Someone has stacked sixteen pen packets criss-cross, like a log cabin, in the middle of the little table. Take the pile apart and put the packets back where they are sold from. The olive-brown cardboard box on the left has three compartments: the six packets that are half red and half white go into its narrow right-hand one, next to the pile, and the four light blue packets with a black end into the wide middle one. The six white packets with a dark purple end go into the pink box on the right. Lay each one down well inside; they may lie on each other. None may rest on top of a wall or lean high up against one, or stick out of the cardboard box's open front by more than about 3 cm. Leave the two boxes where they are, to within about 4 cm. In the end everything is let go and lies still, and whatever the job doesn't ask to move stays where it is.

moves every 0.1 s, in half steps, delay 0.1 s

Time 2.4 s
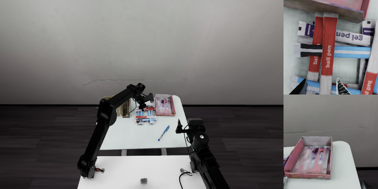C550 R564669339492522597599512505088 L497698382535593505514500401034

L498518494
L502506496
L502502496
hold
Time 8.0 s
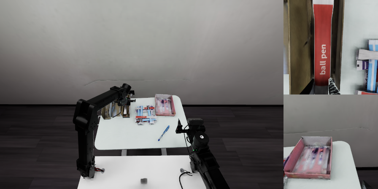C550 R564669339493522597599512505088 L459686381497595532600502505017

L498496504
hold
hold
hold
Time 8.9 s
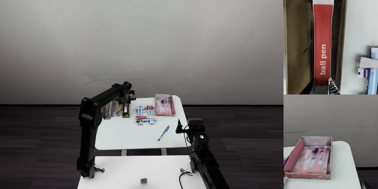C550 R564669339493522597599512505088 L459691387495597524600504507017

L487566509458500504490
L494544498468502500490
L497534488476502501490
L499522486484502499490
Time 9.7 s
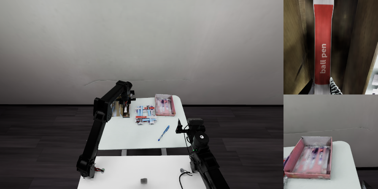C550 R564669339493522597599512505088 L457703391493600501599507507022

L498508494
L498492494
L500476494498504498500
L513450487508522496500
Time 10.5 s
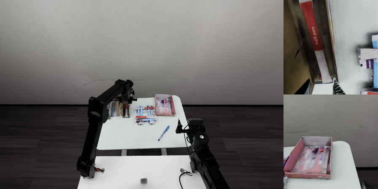C550 R564669339493522597599512505088 L465690384498599514597505476032

L582490461517582487500
L584502461515582487500
L587508459513584487500
L587518459509584486500
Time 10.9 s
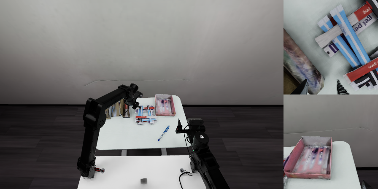C550 R564669339493522597599512505088 L477690377512598519577503437032

L587524457507584486500
L583530459505584486500
L579538457501586488500
L562540462498582492500
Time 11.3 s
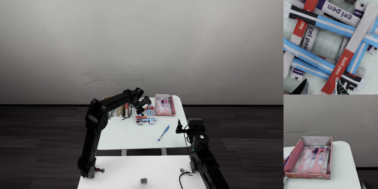C550 R564669339493522597599512505088 L493695368529595510530501405032

L552534469498578492500
L529540480498548494500
L513550485496522498500
L504540492498508498500
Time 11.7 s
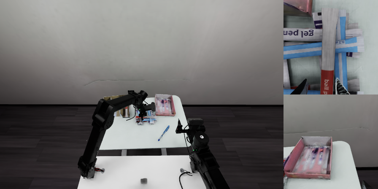C550 R564669339493522597599512505088 L498701365533594501499501400032

L504526494
L506512496
L504508496
L504506494
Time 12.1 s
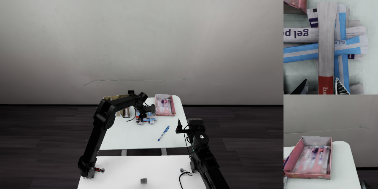C550 R564669339493522597599512505088 L499705365533594501498502400032

L504506494
L502506494
L502506494
L504504494
L502502496
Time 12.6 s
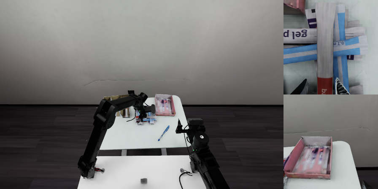C550 R564669339493522597599512505088 L499706365533594500497501400032

hold
hold
hold
L500502500498500500476
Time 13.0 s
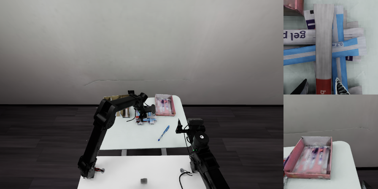C550 R564669339493522597599512505088 L499706365534594499497500400032

L500502500498500500476
L500500500500500500486
L498500500500500500492
L498500500500500500493
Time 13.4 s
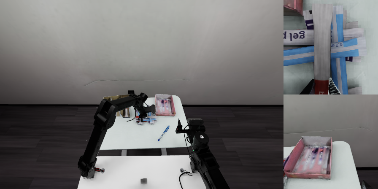C550 R564669339493522597599512505088 L499706364534594499497500400017

L500500500500500500493
L498484500500496500490
L496470500500492500490
L475452509500468502490
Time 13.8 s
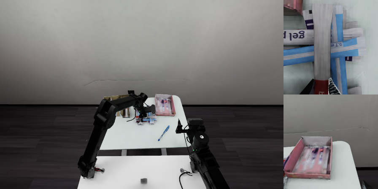C550 R564669339493522597599512505088 L499705364534594498497499400017

L459438520502444500490
L438442532502424502490
L427448542502416500490
L419460543502412500490
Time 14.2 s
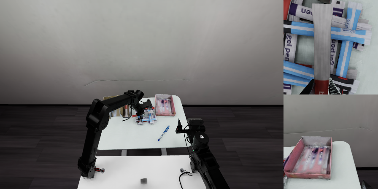C550 R564669339493522597599512505088 L489695368531595511537499407017

L417464541504412500490
L419468543504412500490
L419468543504410500490
L419472541504410500490
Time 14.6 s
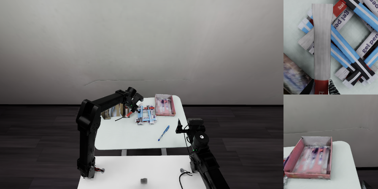C550 R564669339493522597599512505088 L474690374519595526580500439017

L422476539504410500490
L428480532502414500490
L434482528502416502490
L457486521502436502490
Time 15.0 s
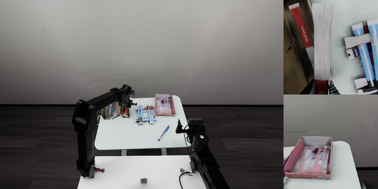C550 R564669339493522597599512505088 L463687380505595532598501481017

L473494512502454502490
L486500505500476502490
L492498504502488502490
L494496506504494502490
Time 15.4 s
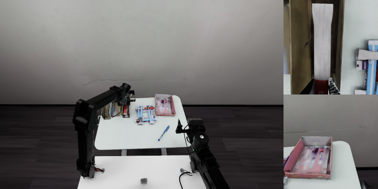C550 R564669339493522597599512505088 L459686381498595532600501506017

L494498506504496504490
L494498506504496504490
L494496506
L498498504
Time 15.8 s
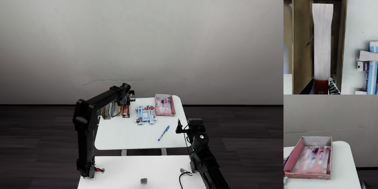C550 R564669339493522597599512505088 L459686382496595532600502507017

hold
hold
hold
hold
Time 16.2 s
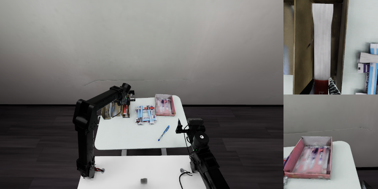C550 R564669339493522597599512505088 L458686382495594533600502508017

L498512506492500500490
L497524510486500501490
L495552520472502502490
L490572527462502502490
L490574525460502502490
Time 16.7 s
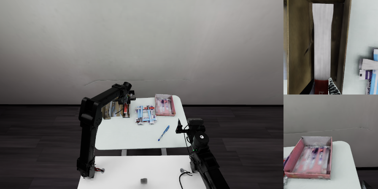C550 R564669339493522597599512505088 L458691387494597524600504508017

L491562515460502502490
L496540504470502502490
L498528492478502501490
L499516488488502499490
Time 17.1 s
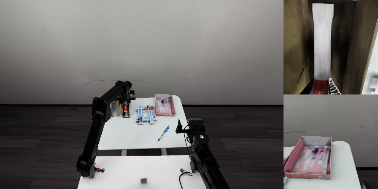C550 R564669339493522597599512505088 L457702392492600505599507508017

L499510490494502498490
L498508494496502498514
L500500498498502498505
hold
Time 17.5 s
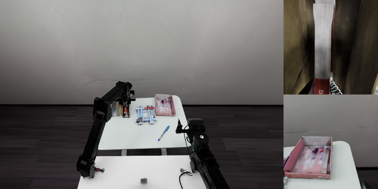C550 R564669339493522597599512505088 L456705391492600502599508507022

hold
L502482498
L502466498500500498500
L519440485512502499500
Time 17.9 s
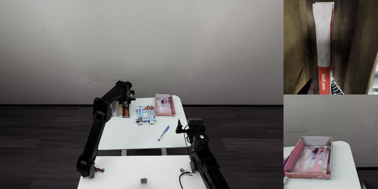C550 R564669339493522597599512505088 L457703392493600503600507507022

L534416474522504497500
L578422469534508494512
L605452460536510494512
L617506447530510496507
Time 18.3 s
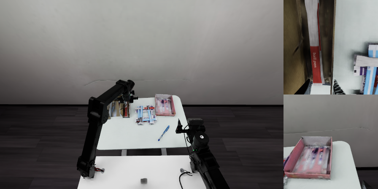C550 R564669339493522597599512505088 L466691385494598517600505503029

L619534447526508496500
L603548458522506495500
L588554465518506495500
L549552487512502497500
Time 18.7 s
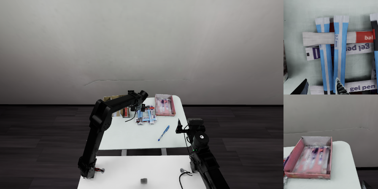C550 R564669339493522597599512505088 L489699373499595532600503495032

L516554499
L496540506
L496524508
L500510504
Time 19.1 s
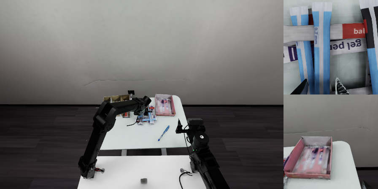C550 R564669339493522597599512505088 L491706373500594534600502495032

L500506502
L498504500
L498504500
hold
L498504500
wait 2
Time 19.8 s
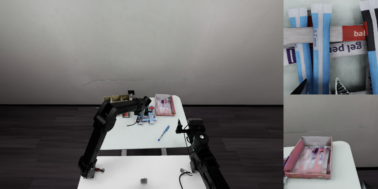C550 R564669339493522597599512505088 L491707373499594534600502495032

hold
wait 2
L500500500500500500476
L500500500500500500476
L500500500500500500486
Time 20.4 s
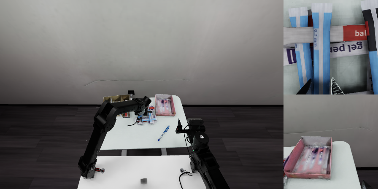C550 R564669339493522597599512505088 L491707373499594534600503495020

L500500500500500500492
L500500500500500500493
L500500500500500500493
L498486500
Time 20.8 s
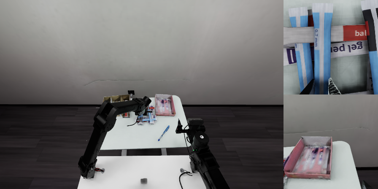C550 R564669339493522597599512505088 L491707373499594534600503495017

L498472500
L476438503498498500490
L455408507500496498490
L423404511502494498490
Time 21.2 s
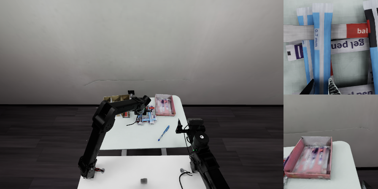C550 R564669339493522597599512505088 L488701373498594533600503496017

L399418512500494498490
L381444507496494500490
L379456509496494500490
L377466509498496500490
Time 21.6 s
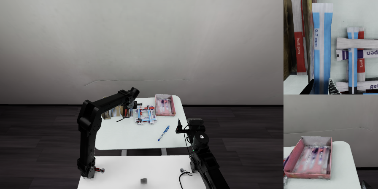C550 R564669339493522597599512505088 L465687376496594534600503504017

L377472509500496498490
L385480509500496498490
L395484514500496498490
L427490510500498496490
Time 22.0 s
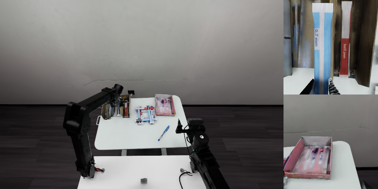C550 R564669339493522597599512505088 L442683378493594532599503510017

L454494505
L486494503
L500492502
L506490502
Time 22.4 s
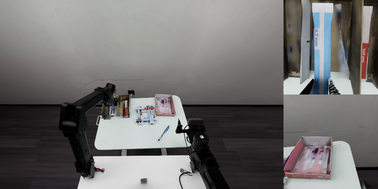C550 R564669339493522597599512505088 L435684379494595532599503511017

L506492502
L506492502
L504492502
L504492502
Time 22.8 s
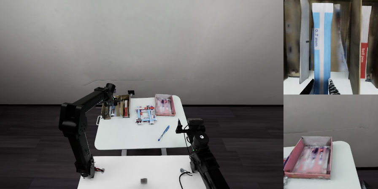C550 R564669339493522597599512505088 L436683379495595532599502510017

L502496500
hold
hold
hold
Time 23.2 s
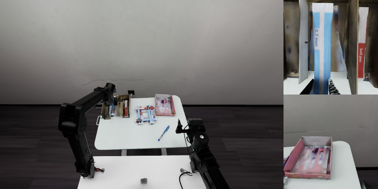C550 R564669339493522597599512505088 L436683379495594533600501510017

hold
L498516504496500500490
L497530510492500500490
L494568526482502497490
L490596537476502495490
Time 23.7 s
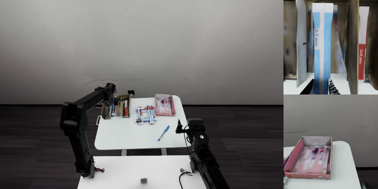C550 R564669339493522597599512505088 L436686381496595530600501509017

L488602535474502494490
L490588531476502497490
L497560520486502497490
L498544504492502498490
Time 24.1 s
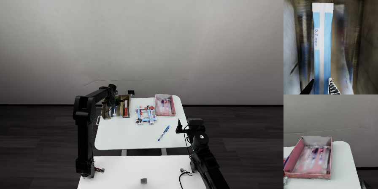C550 R564669339493522597599512505088 L434704389500599517600499508017

L500526498
L498516500
L498512498498500500514
L498510496498500502505
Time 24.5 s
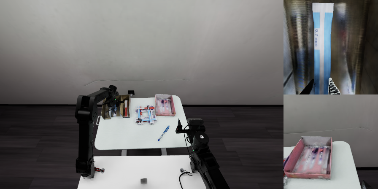C550 R564669339493522597599512505088 L434706389500599516600498508018

L498510496
L498510496
L496492496
L496474496
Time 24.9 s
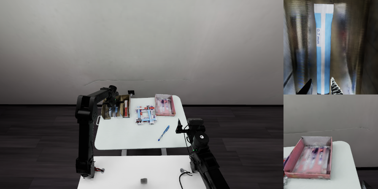C550 R564669339493522597599512505088 L434707389500599516600498508022

L504428494504498502500
L512388495512498503500
L547384491516496505512
L579406481516494505512
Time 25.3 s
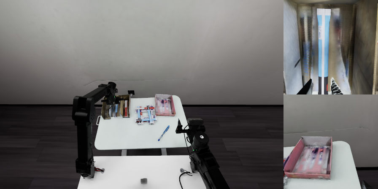C550 R564669339493522597599512505088 L436693389499598521600499508024

L614458467512494505507
L628488464510494503500
L632514466508492502500
L632524472508490502500
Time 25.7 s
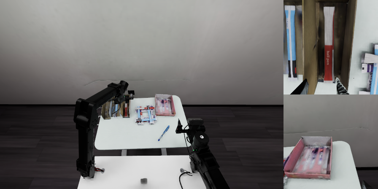C550 R564669339493522597599512505088 L459685383497596529600501508032

L630538476506490502500
L628540476506490502500
L628542477506492502500
L628542477504492504500
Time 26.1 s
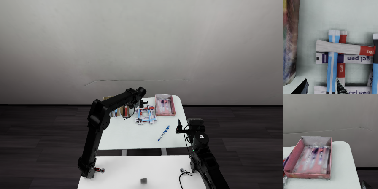C550 R564669339493522597599512505088 L489692377496594533599501510032

L613546479502492504500
L599548480500492504500
L551552489500494504500
L510554495500496504500
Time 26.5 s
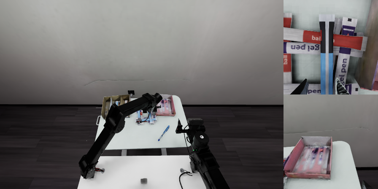C550 R564669339493522597599512505088 L509702373495594533599501512032

L492536504502496504500
L493522510504496502500
L496510504
L496506502
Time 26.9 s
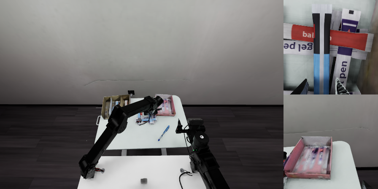C550 R564669339493522597599512505088 L508706374494594533599502513032

L496504500
L496502500
L496502500
L496502500
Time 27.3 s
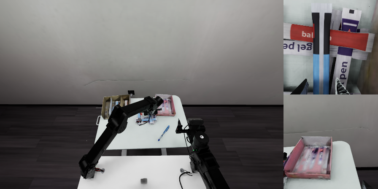C550 R564669339493522597599512505088 L508707374494594533599502513032

hold
hold
hold
L500502500500500502476
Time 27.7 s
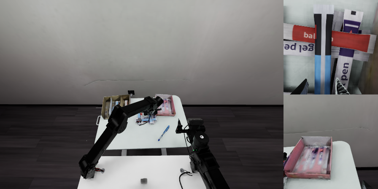C550 R564669339493522597599512505088 L508707374493594534599502514032

L500504500500500502476
L500502498498500500486
L498502498498500500493
L500502498498500500493
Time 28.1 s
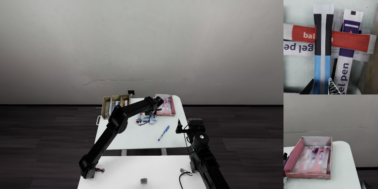C550 R564669339493522597599512505088 L508707374493594534599503514017

L500502498498500500493
L496486498
L494472500
L466444500
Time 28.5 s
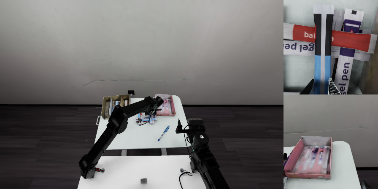C550 R564669339493522597599512505088 L507706373491594533599504514017

L442416505502502498490
L409412513504504496490
L389430517504504496490
L381450517502504498490
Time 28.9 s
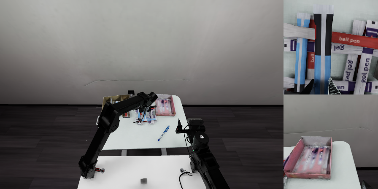C550 R564669339493522597599512505088 L491693374492594532599504514017

L381458517502506496490
L379462517502508496490
L379466519504506496490
L377470519504506496490
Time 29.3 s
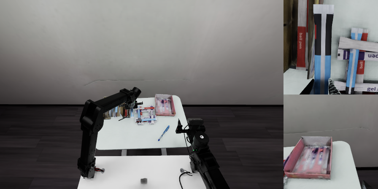C550 R564669339493522597599512505088 L469688376492595531599504513016

L377474517504508496490
L385478515504508498490
L391482516504508498490
L425488514504508498490
